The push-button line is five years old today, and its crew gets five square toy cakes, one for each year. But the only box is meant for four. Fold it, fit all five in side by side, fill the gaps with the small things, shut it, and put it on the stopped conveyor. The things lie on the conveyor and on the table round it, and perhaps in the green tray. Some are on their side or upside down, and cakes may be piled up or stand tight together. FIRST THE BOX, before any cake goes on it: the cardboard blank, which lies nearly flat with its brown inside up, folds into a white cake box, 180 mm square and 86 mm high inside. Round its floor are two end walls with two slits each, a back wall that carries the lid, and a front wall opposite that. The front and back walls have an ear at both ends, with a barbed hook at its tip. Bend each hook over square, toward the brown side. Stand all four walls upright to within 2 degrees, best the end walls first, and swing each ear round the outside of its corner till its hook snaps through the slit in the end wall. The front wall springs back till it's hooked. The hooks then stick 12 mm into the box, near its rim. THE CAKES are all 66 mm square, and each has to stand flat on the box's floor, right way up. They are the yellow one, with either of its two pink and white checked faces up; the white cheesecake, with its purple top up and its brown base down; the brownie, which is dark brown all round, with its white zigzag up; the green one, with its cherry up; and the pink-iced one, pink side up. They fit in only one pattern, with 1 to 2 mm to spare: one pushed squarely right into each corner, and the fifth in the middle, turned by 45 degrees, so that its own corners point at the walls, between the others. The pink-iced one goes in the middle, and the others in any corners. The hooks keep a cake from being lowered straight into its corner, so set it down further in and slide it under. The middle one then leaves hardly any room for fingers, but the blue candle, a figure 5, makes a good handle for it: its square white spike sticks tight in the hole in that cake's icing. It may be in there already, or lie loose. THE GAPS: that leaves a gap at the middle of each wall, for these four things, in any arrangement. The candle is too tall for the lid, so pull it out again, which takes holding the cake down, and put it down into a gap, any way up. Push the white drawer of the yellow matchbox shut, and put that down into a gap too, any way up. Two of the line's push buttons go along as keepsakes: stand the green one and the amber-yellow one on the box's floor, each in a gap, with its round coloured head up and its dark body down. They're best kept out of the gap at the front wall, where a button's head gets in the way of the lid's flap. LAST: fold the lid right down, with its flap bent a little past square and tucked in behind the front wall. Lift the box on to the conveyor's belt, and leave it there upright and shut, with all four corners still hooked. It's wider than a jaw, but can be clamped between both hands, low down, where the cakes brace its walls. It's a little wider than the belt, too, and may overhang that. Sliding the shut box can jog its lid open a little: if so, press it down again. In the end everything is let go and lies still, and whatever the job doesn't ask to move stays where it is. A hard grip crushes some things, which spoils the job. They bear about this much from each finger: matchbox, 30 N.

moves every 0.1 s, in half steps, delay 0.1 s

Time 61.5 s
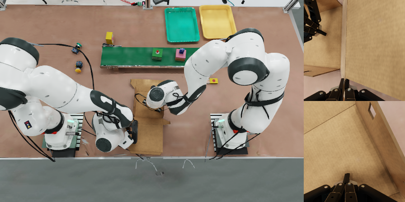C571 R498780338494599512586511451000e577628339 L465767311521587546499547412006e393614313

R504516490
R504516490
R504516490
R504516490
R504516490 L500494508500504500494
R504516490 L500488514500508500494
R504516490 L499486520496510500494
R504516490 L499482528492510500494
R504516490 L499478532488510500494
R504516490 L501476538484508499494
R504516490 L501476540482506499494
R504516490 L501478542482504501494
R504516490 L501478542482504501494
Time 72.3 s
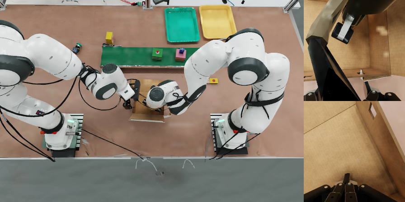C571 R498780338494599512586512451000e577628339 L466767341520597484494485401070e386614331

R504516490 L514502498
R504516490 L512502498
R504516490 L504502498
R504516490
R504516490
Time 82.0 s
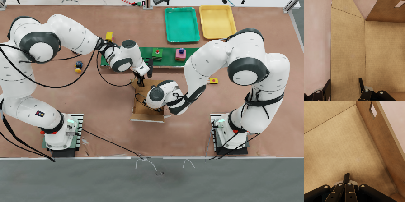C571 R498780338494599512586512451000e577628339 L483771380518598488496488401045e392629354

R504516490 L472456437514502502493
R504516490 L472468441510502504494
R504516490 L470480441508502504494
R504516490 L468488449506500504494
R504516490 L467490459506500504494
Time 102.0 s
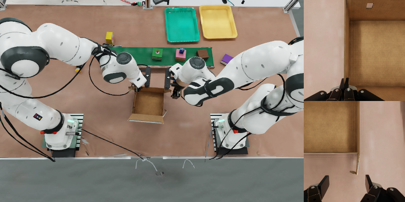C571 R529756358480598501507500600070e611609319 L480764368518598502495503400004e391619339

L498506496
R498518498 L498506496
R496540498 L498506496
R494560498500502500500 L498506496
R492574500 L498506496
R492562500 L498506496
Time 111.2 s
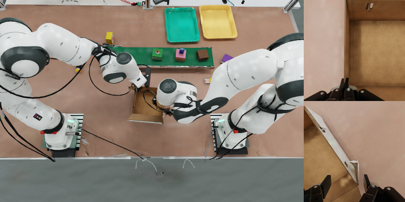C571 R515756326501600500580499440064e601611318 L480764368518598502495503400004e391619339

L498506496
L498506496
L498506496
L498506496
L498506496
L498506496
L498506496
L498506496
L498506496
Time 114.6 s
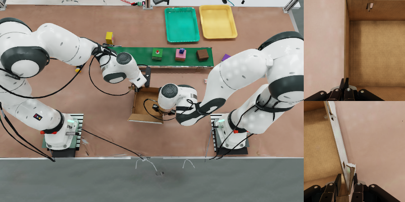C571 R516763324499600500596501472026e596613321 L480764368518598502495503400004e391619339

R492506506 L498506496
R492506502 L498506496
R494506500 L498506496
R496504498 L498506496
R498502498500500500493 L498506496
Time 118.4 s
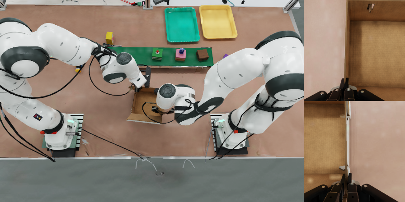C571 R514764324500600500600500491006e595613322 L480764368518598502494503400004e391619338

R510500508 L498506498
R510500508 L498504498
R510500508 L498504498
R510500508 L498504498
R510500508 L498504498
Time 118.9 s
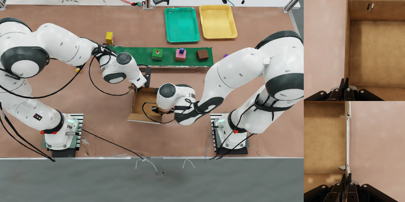C571 R514763325500600499600500492006e595613322 L480764368518598502494503400004e391619338

R508500506 L498506498
R508500504 L498504496
R506500504 L498504496
R506500502 L498506496
R506500502 L500506496
R506500500 L500506494
R504500500 L500506494
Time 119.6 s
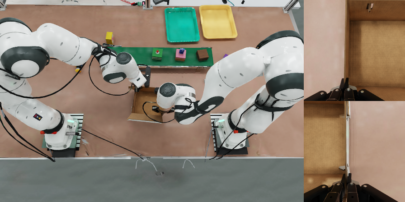C571 R515763325500600500600500492006e595613322 L480764368518598502495503400004e391619339

L500504494
L500504494
L500504494
L500504494
L500504494
L500504494
L500504494
L500506494
R502502498500502500524 L500502494498500502532
R502502498500502500524 L500498494498500502532
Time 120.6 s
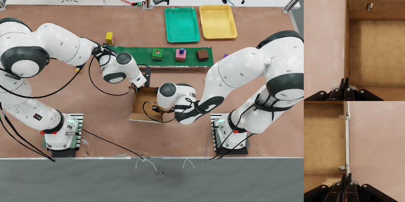C571 R515763326500600500600500492006e596613322 L480764368518598502495503400004e391620339

R502480498500502500524 L500498494498500502532
R500460496500500500511 L502494500500500500519
R498442494 L502466506502500500506
R496432492502494502500 L500442508
R496448492502492502500 L496422510
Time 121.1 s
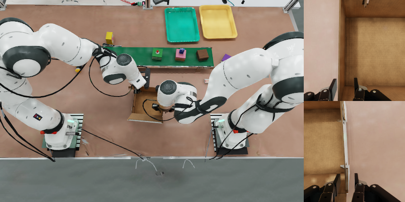C571 R516757326501600500599499488029e600611319 L479766366517599500494501400036e391619338

R496470492500492502500 L490404514
R498492490498492500500 L462412513504500498510
R498506490498492500500 L438428506504502498510
R496510504498476502500 L412452499502504498522
R493510520498460504500 L400468495502506498513
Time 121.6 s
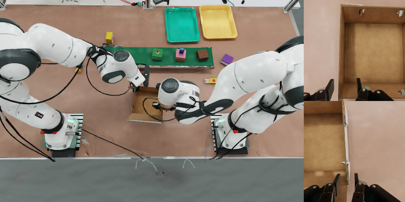C571 R516752327500600501600500491029e605609315 L476758364518598497495498400046e386615333

R489508534500450506500 L398476494504506496524
R486508546500446506500 L402480497506504496512
R486508548502444508500 L428476503508504496511
R486510548502444508500 L454472512510502498500
R486510548502444508504 L477468517510502498500
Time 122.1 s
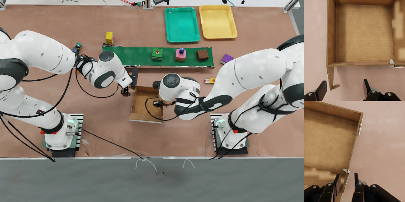C571 R516752334497600501597502524029e605609316 L461759361519598494493496400070e382611324

R486512548504442506500 L491468518510502496500
R484512547504442506505 L495470518508502496500
R484512547504442506500 L493472516508502496500
R484514549504442506500 L491474516508500498500
R484516549506442506500 L494480512506500500500
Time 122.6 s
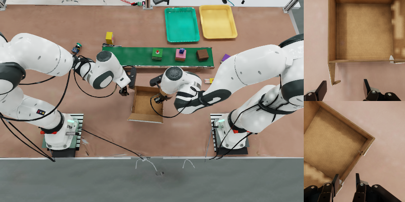C571 R515751343493600502583504556034e606610318 L460757362521598496492498400070e381610321

R482518549506442506500 L496486508
R482518549506442506500 L498492502
R482520549506442506500
R482520551508442504500
R480520551508442504500 L502504498
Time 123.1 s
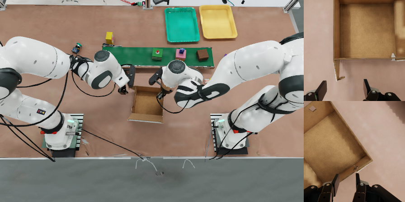C571 R515751352489599503559504581034e605610320 L459755363520598499492501400070e380610317

R480520551508440504500 L504502498
R478518551508444504500 L504502500
R476518547508450504500 L506502500
R475518541506458504500 L506502502
R475518529504470502500 L506502502
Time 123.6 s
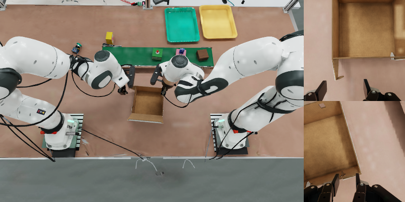C571 R515751360486599504531501595034e605610322 L459755363520598499492500400070e380610317

R475518525504474502500 L506502502
R473516525504474502500 L506502500
R475516527504472502500 L504502500
R475516531504472502500 L504504500
R475518531504472502500 L502504500
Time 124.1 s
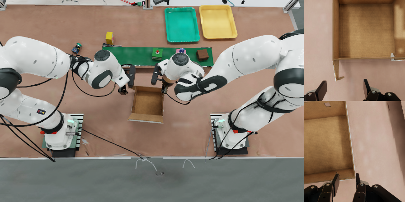C571 R515751362485599504517499598034e604610323 L460755363520598499492500400070e380610317

R475518525502480502500 L502504500
R475518519502486502500 L502504500
R476518513500490502500 L502504500
R478516511500492502500 L502504500
R478516511500492502500
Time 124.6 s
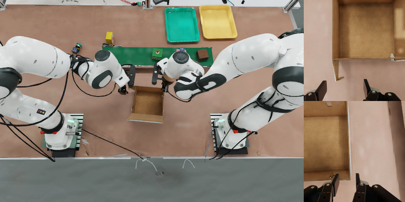C571 R514752364484599504511498599034e604611325 L460755363520598498492500400070e380610318

R478516511500494502500
R482516509
R488514508
R492510504
R498504502
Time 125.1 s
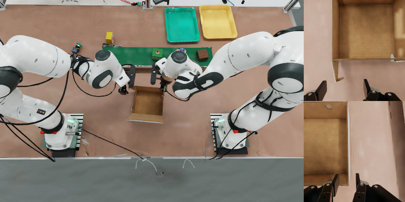C571 R511754366483599503509498600034e602612327 L460756363520598498492499400070e380610318

hold
R504494498
R504494498
R504494498
R504494498
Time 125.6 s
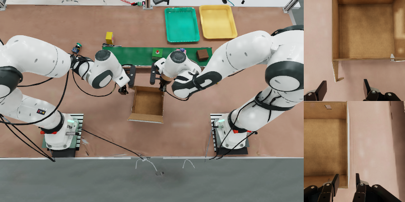C571 R511754366483598503508498600034e601612328 L460756363520598498492499400070e380610318

R504494498
R504494498
R504494498
R504496498
R506498496
R506500496
R506502496
R506502496
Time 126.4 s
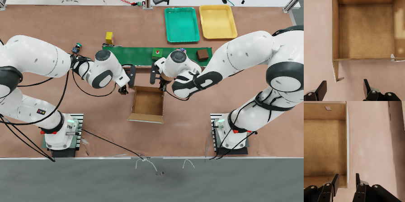C571 R511754366483598504508498600034e601612328 L460756363520598498492500400070e380610318

R504500496
hold
hold
hold
hold
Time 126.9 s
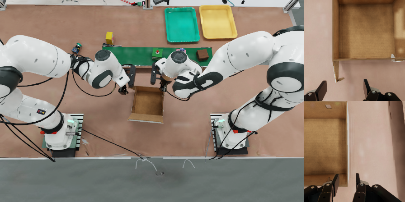C571 R512754366483598504508498600034e601612328 L460755363520598498492500400070e380610318

hold
R496512498
R496522500
R492532500
R490540502
R486538504
R484540505
R484540505
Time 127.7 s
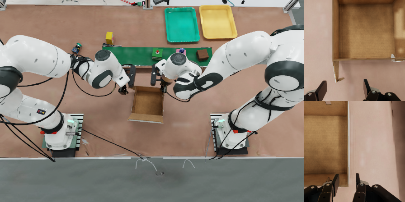C571 R513757365484599504508497600034e600613329 L460755363520598498492500400070e380610318

R482538507
R480536505
R480536507
R478536507
R478532507
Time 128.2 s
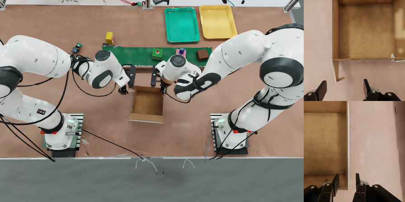C571 R513761365484599504508497600034e598614332 L460756363520598498492500400070e380610318

R476528507
R476522507
R476518509
R478516509
R480516509
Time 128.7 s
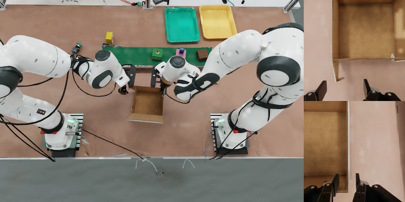C571 R512762365484599504508497600034e596615333 L460756363520598498492500400070e380610318

R482516507
R488512504
R492508502
hold
hold
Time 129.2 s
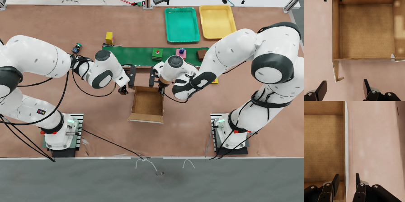C571 R510765366483599503509498600034e594617336 L460756363520598498492500400070e380610318

R502494500
R504494500
R504494500
R504494500
R504494500
R504494500
R504494500
R504494500
R506496498
R506498498
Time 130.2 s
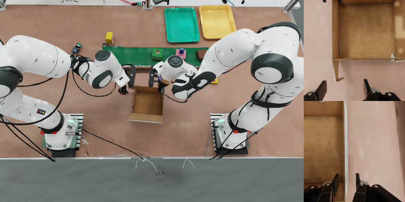C571 R509764367483598504509498600034e594617336 L460756363520598498492500400070e380610318

R508500496
R508502496500500498465
R506502496500500498465
R504500498500500498467
R502500498500500498484
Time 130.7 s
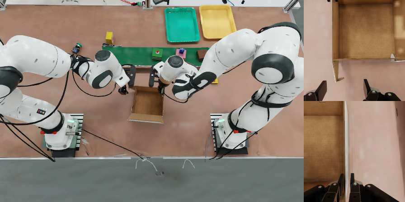C571 R510764366483598504509498600003e594616335 L460756363520598498492500400070e380610318

hold
hold
hold
hold
hold
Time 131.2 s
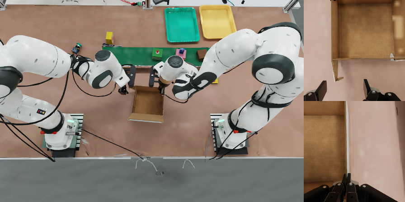C571 R510764366484599504509498600004e594616335 L460756363520598498492500400070e380610318

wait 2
R500504502
R500508502
R500508502
R498508502
R498508502
R498506502
R498506502
R498506502
R498506500
R498506500
R498506500
R498506500
R498506500
R498506500
R498506500
R498506500 L500522500
R498506500 L500542500
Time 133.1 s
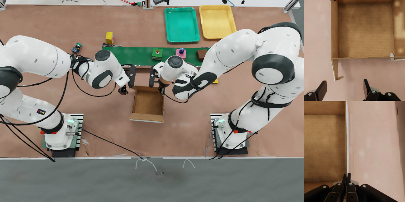C571 R510764366484599504509497600004e594616335 L460756363520598499492500400070e380610319

R498506500 L504562500
R498506500 L510580496494498496500
R498506500 L516570493490498496500
R498506500 L518556491490500496500
R498506500 L517538481490500496500
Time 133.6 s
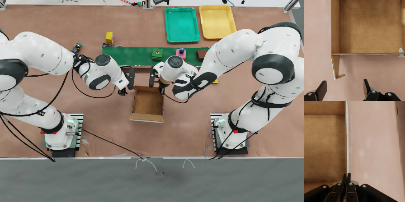C571 R510764366484599504509497600004e594616335 L458763364519598501493503400070e382612325

R498506500 L519522473492500496500
R498506500 L519514467494500498500
R498506500 L519514459494500498500
R498506500 L522514457
R498506500 L523512459
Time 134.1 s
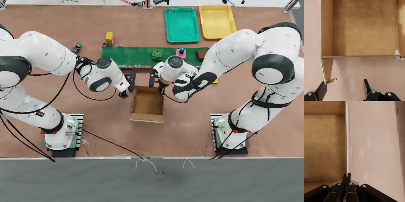C571 R510764366484599504509497600004e594616335 L459765359519598500493502400070e383613327

R498506500 L525510461
R498506500 L529510465
R498506500 L531510471
R498506500 L533510477
R498506500 L533510483
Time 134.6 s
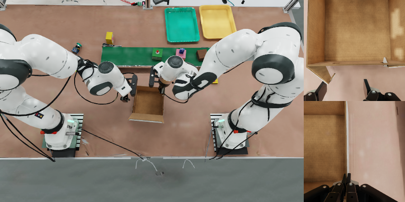C571 R510764366484599504509497600004e594616335 L462765354520598500493502400070e384613326

R498506500 L532512487
R498506500 L534512491
R498506500 L536512493
R498506500 L536514495
R498506500 L532514495494500498500
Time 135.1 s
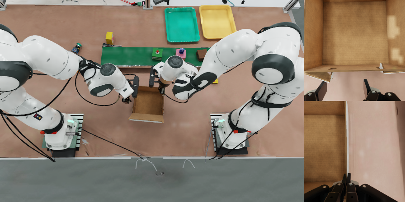C571 R510764366484599504509497600004e594616335 L465764352520598501493503400070e385613325

R498506500 L528516497494500498500
R498506500 L524518497494500500500
R498506500 L524518497492502500500
R498506500 L524518497492502498500
R498506500 L522518497492502498500
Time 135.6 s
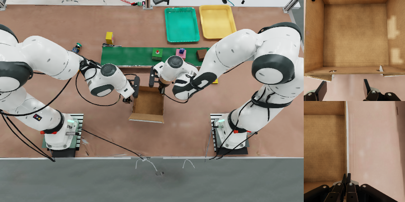C571 R510764366484599504509497600004e594616335 L466764353520598502493503400070e386613326

R498506500 L520518495492502500500
R498506500 L514518494494502500500
R498506500 L508514496
R498506500 L502510498
R498506500
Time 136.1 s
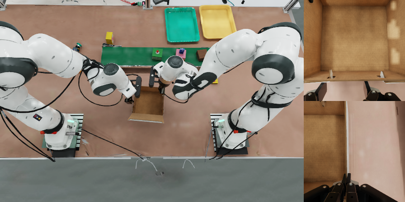C571 R510764366484599504509497600004e594616335 L468766352520598498494499400070e387614329

R498506500 L504498500
R498506500 L504494500
R498506500 L504494500
R498506500 L504494500
R498506500 L504494500
R498506500 L504494500
R498506500 L504494500
R498506500 L504494500
R498506500 L504494500
R498506500500500502524 L492492498
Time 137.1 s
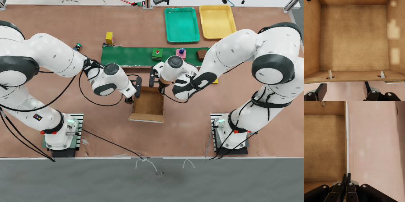C571 R510764366484599504509497600004e594616335 L468767352520598498493499400070e388615330

R498506500500500502524 L482490493
R498506500500500502524 L472464491
R496500502500500502511 L456440490
R496492502 L435426518502496500500
R496486504 L412422547506496502500
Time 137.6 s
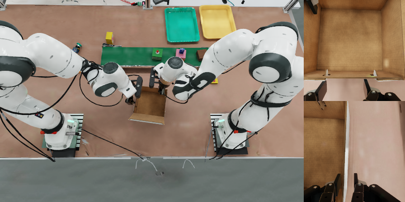C571 R510767366484599503509498600028e593617336 L471761350525597493490495401070e385613327

R496486504 L408438553510494504500
R502468502 L410454565510494502500
R506450500 L415470571508492498500
R514434498 L417480583504492496500
R518444495 L428488562502492498500
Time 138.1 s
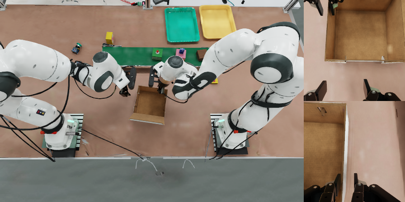C571 R509762367482598504510497600028e595616335 L462753362528596497490500401070e380609316

R522442493 L432490562500492496500
R528442489 L438488562498494494500
R531438485 L437486572498494492500
R530452487 L448486554498494494500
R528468487 L452488556496494492506
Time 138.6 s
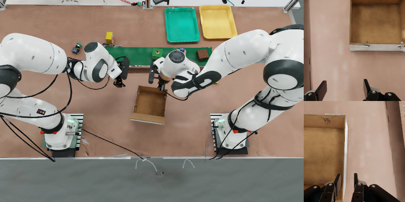C571 R509752367482598505510497599028e600612329 L454752377532595498490502400070e378609318

R524486487 L456490558496494490506
R522496487 L452492570494494488506
R518500489 L460496553494494490500
R532494503490504496500 L462502555492494490500
R545484522484512493500 L464504559492494488500
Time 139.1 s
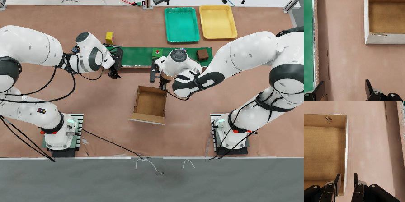C571 R512751366483599504510498599028e603611326 L448751389536593499490503401076e376610322

R553476538482520493500 L462504571492494486500
R537476533488514496500 L468504553492494488500
R533476537486516496516 L468504555492494488500
R533480537484518495516 L468504559492494488500
R539480543480522493514 L466502569494494486500
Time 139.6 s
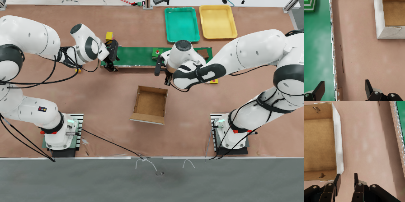C571 R521748372488599496522507597042e606610324 L442751402542591498490502400076e375611330

R527484537486516496500 L472502551494494488500
R527484539484516495511 L472502555494494486500
R529486539482518495512 L472502557492494486500
R534486545480522493511 L468502569493494484500
R523488537484516495500 L474502551494494486500
